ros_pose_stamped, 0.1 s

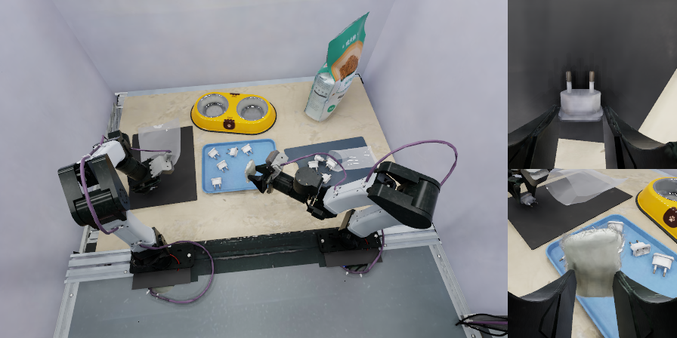R 214 -10 144, 59 80 -2, 81 -59 1, 34. L 263 380 26, 6 -20 -98, -97 -24 -1, 38. Camera -190 12 889, 49 -3 -87, -10 -99 -2
right_pose: {position: {x: 0.2135, y: -0.0098, z: 0.1436}, orientation: {x: -0.634, y: -0.325, z: -0.628, w: 0.313}}
right_gripper: {position: 0.0342}
left_pose: {position: {x: 0.2629, y: 0.3796, z: 0.0260}, orientation: {x: 0.783, y: -0.613, z: 0.088, w: 0.060}}
left_gripper: {position: 0.0380}

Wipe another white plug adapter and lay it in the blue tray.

right_pose: {position: {x: 0.2135, y: -0.0098, z: 0.1435}, orientation: {x: -0.635, y: -0.325, z: -0.627, w: 0.313}}
right_gripper: {position: 0.0000}
left_pose: {position: {x: 0.2676, y: 0.3782, z: 0.0699}, orientation: {x: 0.773, y: -0.621, z: 0.129, w: 0.004}}
left_gripper: {position: 0.0000}
